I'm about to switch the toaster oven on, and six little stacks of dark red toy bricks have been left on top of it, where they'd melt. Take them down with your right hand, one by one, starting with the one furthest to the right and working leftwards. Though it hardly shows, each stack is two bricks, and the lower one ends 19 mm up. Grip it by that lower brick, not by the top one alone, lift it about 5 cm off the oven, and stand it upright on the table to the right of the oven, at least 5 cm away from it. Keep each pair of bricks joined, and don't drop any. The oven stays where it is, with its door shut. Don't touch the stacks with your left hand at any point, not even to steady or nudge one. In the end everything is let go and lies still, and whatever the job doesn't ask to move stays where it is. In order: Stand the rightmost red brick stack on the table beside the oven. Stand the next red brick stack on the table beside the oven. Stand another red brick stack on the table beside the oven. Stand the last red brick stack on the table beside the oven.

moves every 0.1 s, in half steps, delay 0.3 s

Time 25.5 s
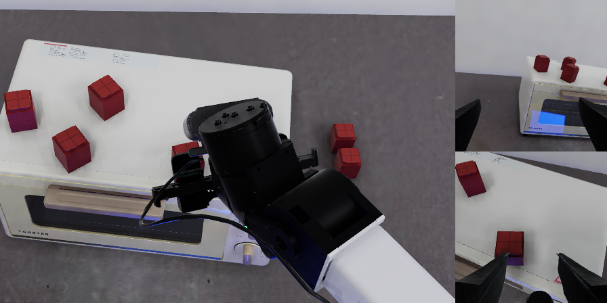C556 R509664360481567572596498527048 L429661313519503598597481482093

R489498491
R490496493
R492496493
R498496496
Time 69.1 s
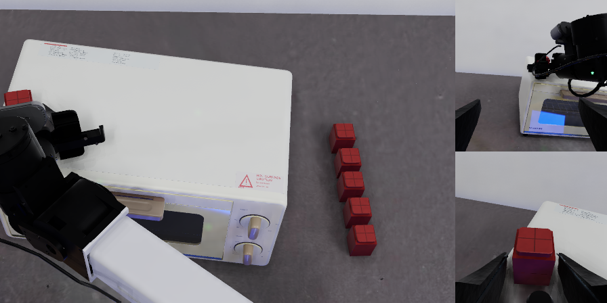C556 R452675382474536590596498528048 L429661313519503598597481482093

R500498502500500500460
R500498500500500500466
R500504500500500500471
R500504500500500498471
R500500500500500500471
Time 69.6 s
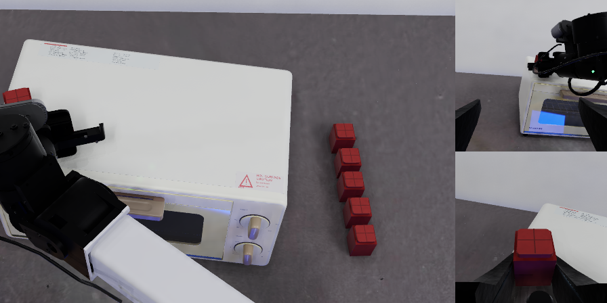C556 R452674382474536590596499528031 L429661313519503598597481482093

R503472492
R505446486
R508430468
R509434452
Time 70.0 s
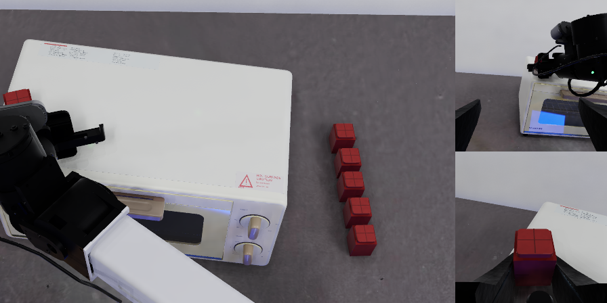C556 R453674382474537589596498528031 L429661313519503598597481482093

R506460464
R505478484
R506500498
R504504500
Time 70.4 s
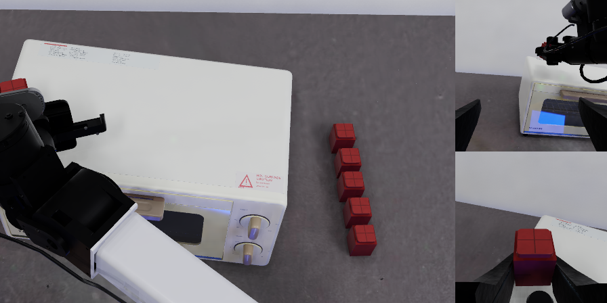C556 R453662376473536589595498530031 L429661313519503598597481482093

R504498500
R504494500
R504494500
R502496500
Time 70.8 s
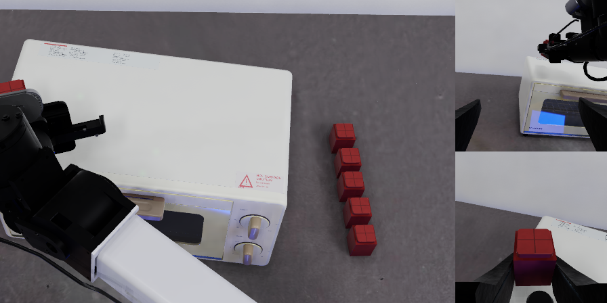C556 R454663375473537589596498530031 L429661313519503598597481482093

hold
hold
hold
R528500496
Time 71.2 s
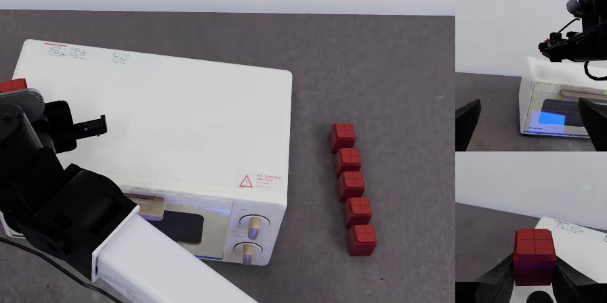C556 R454662375474536589596498529031 L429661313519503598597481482093

R555500492
R569490490502502502490
R569486490
R565496488502500502490
R565498488
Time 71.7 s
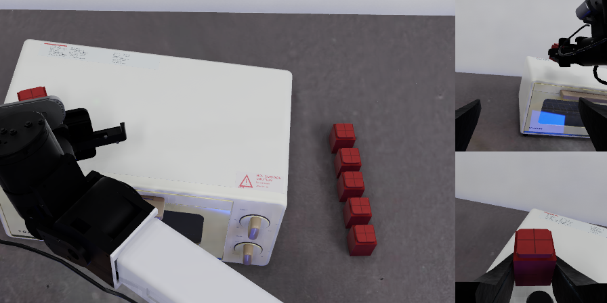C556 R465662374476537590596498527031 L429661313519503598597481482093

R565496490502502502490
R565496488
R565498488502502500490
R567498488
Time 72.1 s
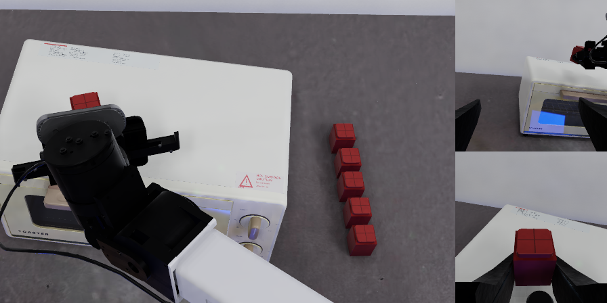C556 R478663372478537590597498525031 L429661313519503598597481482093

R567496488500502500490
R565496488
R565500486500502500490
R567502488
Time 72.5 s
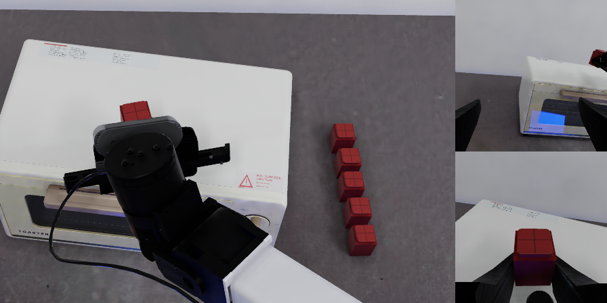C556 R492663370480537591598498522031 L429661313519503598597481482093

R567502488502502500490
R565500488502502500490
R563502486502502500490
R565504488500502500490
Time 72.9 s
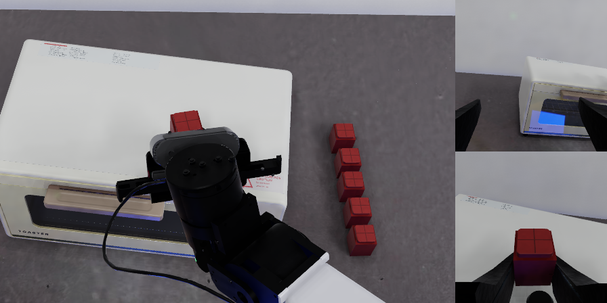C556 R506663367483537592598498519031 L429661313519503598597481482093

R565508488500502500490
R565510488500502500490
R563512488502502500490
R563514488
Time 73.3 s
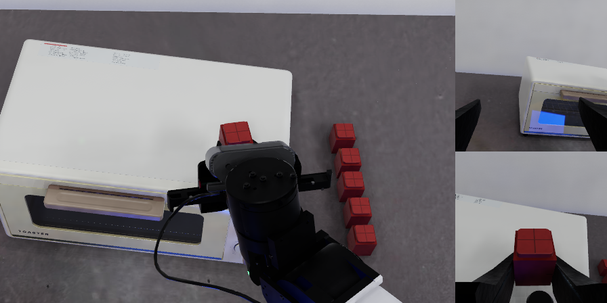C556 R519665365487537592599498515031 L429661313519503598597481482093

R563516488502500500490
R561516488502502500490
R559520488
R559524490500502500490
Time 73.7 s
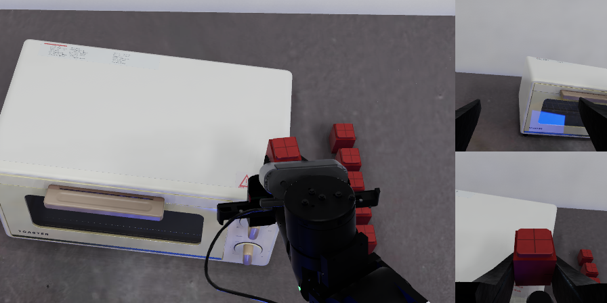C556 R535669362491536593599498511031 L429661313519503598597481482093

R555528490
R553532489502500500490
R551536489502500500490
R549536491502500500490
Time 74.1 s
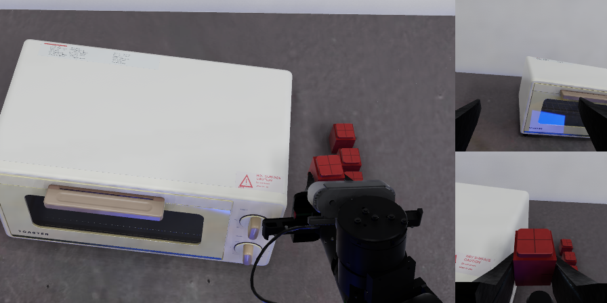C556 R546674361494537593600499507031 L429661313519503598597481482093

R545540493504500500490
R541544493504500500490
R534548494504500500490
R532552496
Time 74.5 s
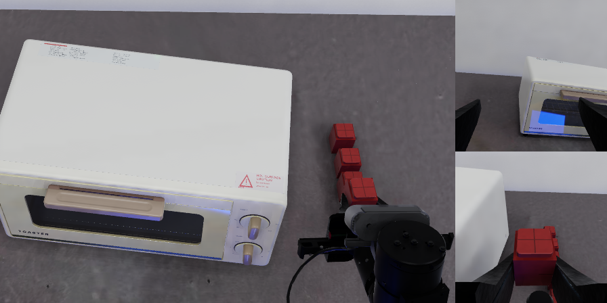C556 R557683358497537593600499504031 L429661313519503598597481482093

R526556498502500500490
R522556497
R518556499504500500490
R514558499
